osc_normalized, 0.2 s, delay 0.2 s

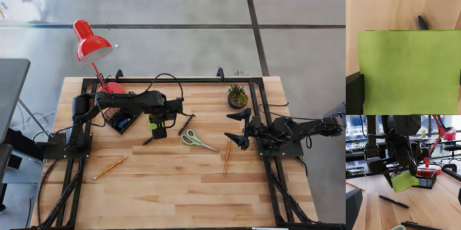R 30 -220 192, 24 97 1, 97 -24 -7, 80. L 87 82 86, 9 2 -100, -98 -18 -10, 73. Camera -305 23 1026, 42 -2 -91, -2 -100 1

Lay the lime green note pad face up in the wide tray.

[0.000, 0.000, 0.000, 0.000, 0.000, 0.000, -1.00, 0.226, 0.242, 0.019, 0.034, -0.060, 0.357, -0.01]
